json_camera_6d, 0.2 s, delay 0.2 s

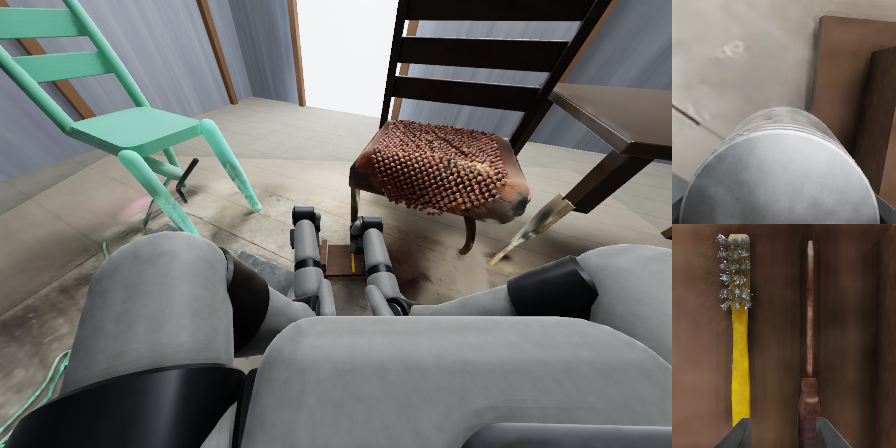R 101 107 803, 0 41 91, 100 0 0, 22. L -116 80 791, -4 40 91, 99 -9 9, 53. Base. Camera 683, 0 -70 -72
{"right": {"position": [0.101, 0.107, 0.803], "rotation": [0.000, -0.911, 0.412, 1.000, 0.000, 0.001], "gripper": 0.022}, "left": {"position": [-0.116, 0.080, 0.791], "rotation": [-0.115, -0.911, 0.397, 0.992, -0.088, 0.086], "gripper": 0.053}, "base": [0.000, 0.000, 0.000]}

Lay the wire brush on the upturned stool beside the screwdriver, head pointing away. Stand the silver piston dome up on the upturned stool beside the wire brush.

{"right": {"position": [0.140, 0.115, 0.799], "rotation": [-0.004, -0.906, 0.422, 1.000, -0.001, 0.007], "gripper": 0.023}, "left": {"position": [-0.073, 0.071, 0.789], "rotation": [-0.071, -0.916, 0.395, 0.997, -0.054, 0.055], "gripper": 0.012}, "base": [0.000, 0.000, -0.002]}
